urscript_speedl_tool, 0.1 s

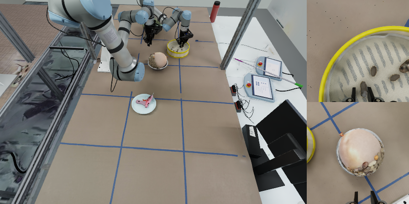R -32 784 1151, 0 100 0, -56 0 -83, 27. L 281 950 1363, 0 100 0, -90 0 -44, 25. Camera 995, 0 82 58, 100 0 0

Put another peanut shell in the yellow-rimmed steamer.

speedl(in_tool([0.000, 0.000, 0.000, 0.00, 0.00, 0.00]), a=5) # right
rq_move(175) # right
speedl(in_tool([0.000, 0.000, 0.000, 0.00, 0.00, 0.00]), a=5) # left
rq_move(180) # left
